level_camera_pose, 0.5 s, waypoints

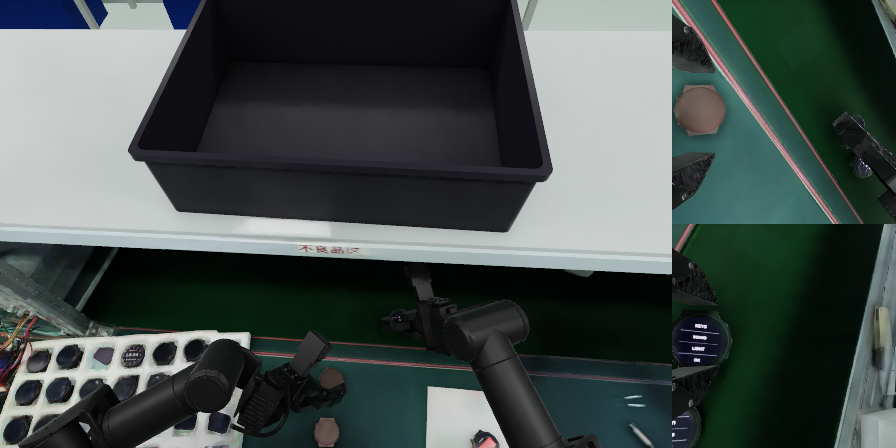R 99 989 358, -28 88 38, 94 17 30, 56. L -72 953 217, 39 85 35, 73 -5 -68, 74. Camera 1017, -5 84 54, 100 6 0
R525747339472588538594517530056 L482738304539585535573495432074

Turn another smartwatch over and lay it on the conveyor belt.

R523753340485591540594501534015 L483744305526591533578500437074
